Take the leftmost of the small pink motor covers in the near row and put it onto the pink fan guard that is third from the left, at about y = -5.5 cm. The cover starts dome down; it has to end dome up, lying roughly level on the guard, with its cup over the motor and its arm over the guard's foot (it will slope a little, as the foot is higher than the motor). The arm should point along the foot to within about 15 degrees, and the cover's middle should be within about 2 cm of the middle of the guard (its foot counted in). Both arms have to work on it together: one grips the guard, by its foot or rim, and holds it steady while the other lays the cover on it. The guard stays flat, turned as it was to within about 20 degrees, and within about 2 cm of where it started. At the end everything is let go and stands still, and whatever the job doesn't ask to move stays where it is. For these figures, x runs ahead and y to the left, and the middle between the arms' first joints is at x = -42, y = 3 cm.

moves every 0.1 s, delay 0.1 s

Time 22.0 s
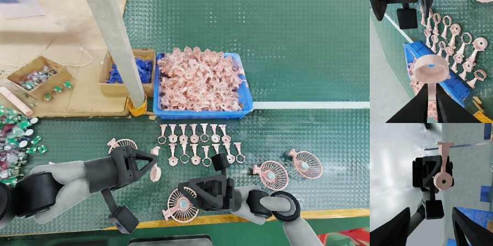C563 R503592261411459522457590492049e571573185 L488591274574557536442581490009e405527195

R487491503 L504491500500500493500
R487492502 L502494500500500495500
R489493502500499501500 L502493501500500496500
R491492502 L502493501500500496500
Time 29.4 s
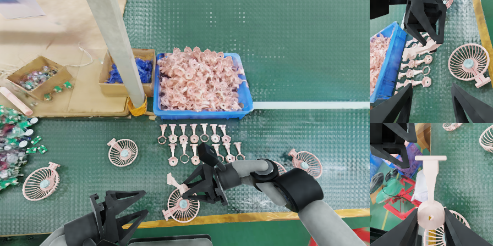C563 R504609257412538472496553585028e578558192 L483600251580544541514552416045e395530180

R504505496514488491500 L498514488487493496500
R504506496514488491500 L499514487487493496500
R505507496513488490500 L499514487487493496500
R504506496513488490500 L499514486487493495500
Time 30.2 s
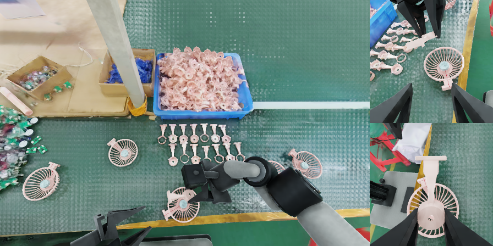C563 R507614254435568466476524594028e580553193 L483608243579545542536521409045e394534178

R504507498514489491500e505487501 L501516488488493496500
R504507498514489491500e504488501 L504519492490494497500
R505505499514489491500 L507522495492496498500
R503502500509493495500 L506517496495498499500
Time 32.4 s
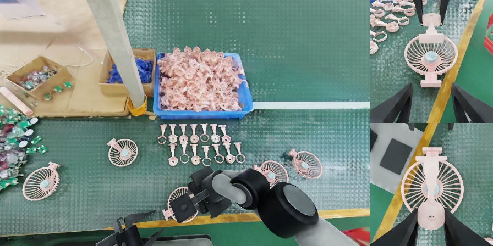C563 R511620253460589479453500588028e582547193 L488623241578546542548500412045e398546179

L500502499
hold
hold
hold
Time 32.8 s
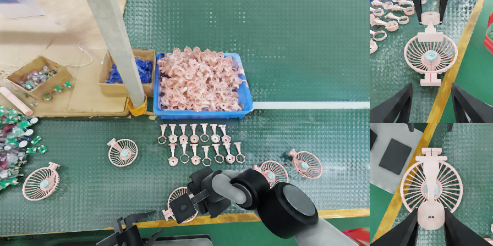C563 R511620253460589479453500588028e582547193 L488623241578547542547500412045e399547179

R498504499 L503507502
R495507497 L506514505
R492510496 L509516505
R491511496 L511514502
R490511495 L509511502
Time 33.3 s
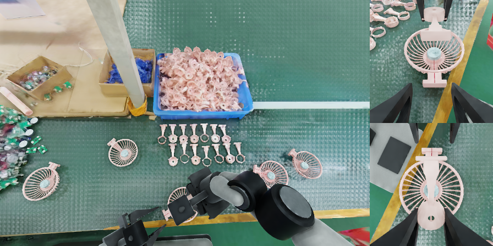C563 R508621252461590480452499588028e582548193 L491629243577547543548501412045e401551180

R492513495 L508509502
R495514496 L505505501500501499495
R495513496 L502502500500501499495
R497513497 L500500500500500500491
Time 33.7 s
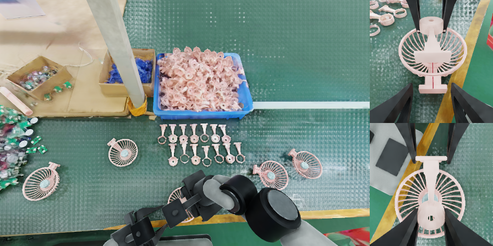C563 R506625251461590480452499588028e580550194 L493632244578547542548500412040e403554181

R498513498 L500500500500500500491
R499513498 L500499500500500499491
R499512498 L500499500500500499491
R499509498 L500499500500500500491
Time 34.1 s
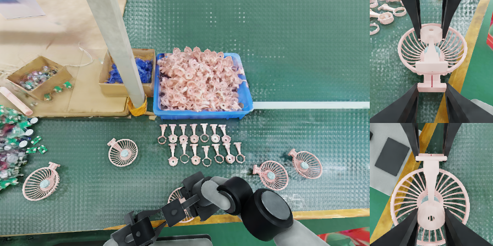C563 R506629251461590480453499588028e579552194 L492632244578547542548500412030e403554181

R499508498 L500499500500500500491
R499508499 L500499501500500500495
R499509498 L500498501500500499495
R499508498 L500499501500500500495
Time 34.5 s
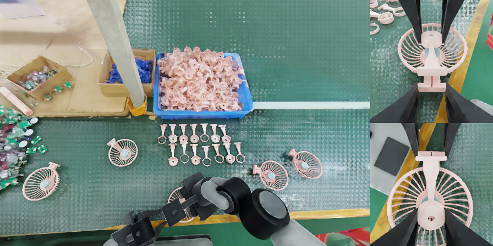C563 R506631251461590480453499588028e579553194 L492632244578547542548500412029e403554181

R499509498 L500500501500500500505
R499508499
R499506498
R499503499
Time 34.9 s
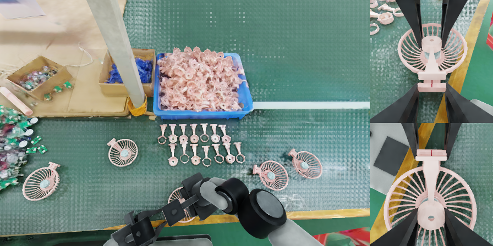C563 R506632251461590480453500588028e578554194 L493632244578547542548500412029e403554181

R499503499
R499503499
R499503499
R499503499
R499503499
R499503498
R499503498
R499502499
R499502499
R499503499
R499502499
R499502499500501500514
R499502499500501500513
R499501498500500501509
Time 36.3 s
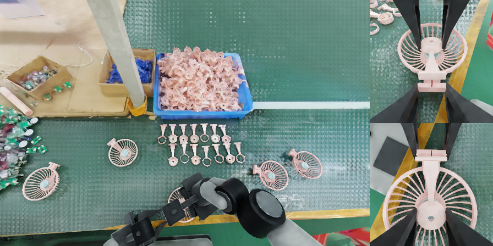C563 R506633251461590480453499588039e578554194 L493632244578547542548500412029e403554181

hold
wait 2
R503492501
R505483502
R509475504499500500511 L500501499500500500516
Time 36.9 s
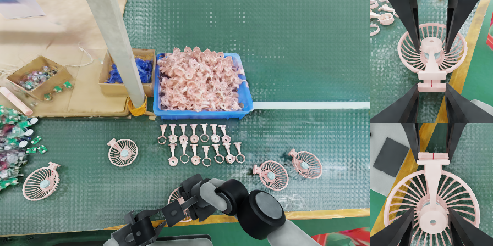C563 R505631250459589479453499588039e579553193 L493632244578547542548500412029e403554181

R514470509500501499511 L500501499500500500516
R519467512500501499527 L495494497500500500512
R522467511500500499521 L490487495
R518475508500500499512 L489488495
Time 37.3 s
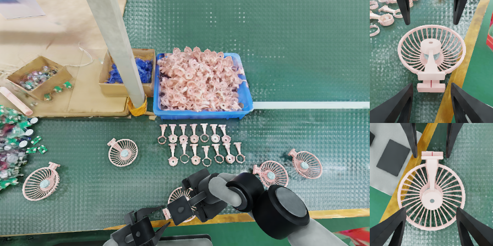C563 R511620253459589479453499588068e583548193 L492630242578547541547500412044e402552180

R519470509e509487497 L484482495
R522463510e510484496 L482472492
R518474508 L483473494500500500526
R508491502 L485481499501499500526
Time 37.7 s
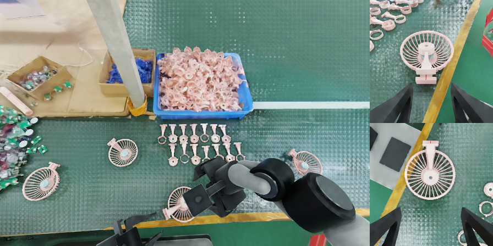C563 R519608259460590481454498589069e586543192 L486621240578547541547500412055e397545178

R500498497 L490487498500499500515
R499499496 L495488495
R498499496 L494490498
R498499497 L495492500
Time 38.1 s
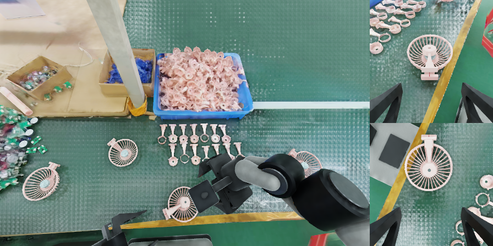C563 R519608259460590481454498589069e586541192 L484617239578547542547500412069e395539176

R498500497 L496494499
R499500497 L497494498
R499500497e500494502 L497494498
R500500497e500493502 L497494499
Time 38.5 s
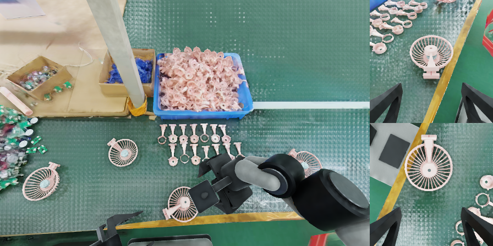C563 R519609257460589480453499588069e586541192 L482615238577548542547500412069e394537175

R501498500 L498494499
R502496503 L499496499
R501497502 L500497499
R501498502 L501498499
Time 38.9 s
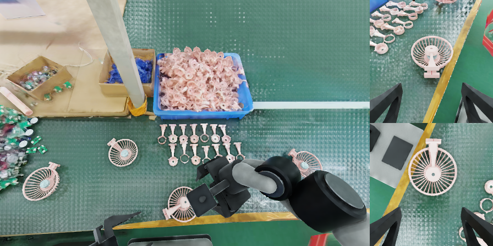C563 R518609257460589479453500588069e586540193 L482614238577548542547500412069e393536175

R501498501
R501498501
R501498501
R501498501
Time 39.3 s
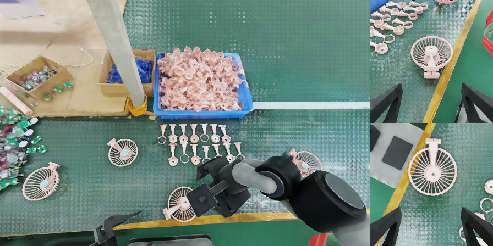C563 R518609257460589479453499588069e586540193 L482614238577547542547500412069e393536175

R501498502
R501498501
R501498501
R501498501
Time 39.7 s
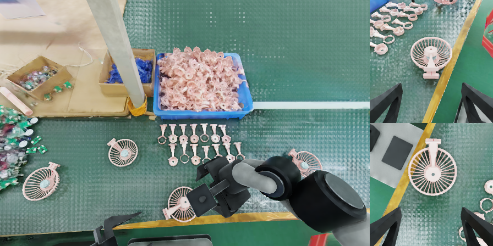C563 R518609257460589479453499588069e586540193 L482614238578547542547500412069e393535175

R501498502
R501498502
R501498501
R501498501
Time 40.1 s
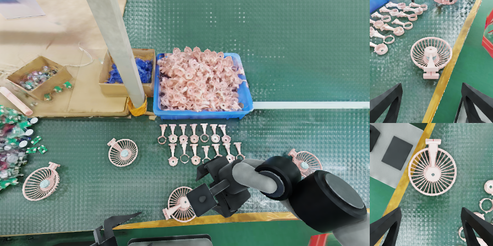C563 R518609257460589479453499588069e586540193 L482614238578547542547500412069e393535175

R501498501
R501498501
R501499501
R501499501
done
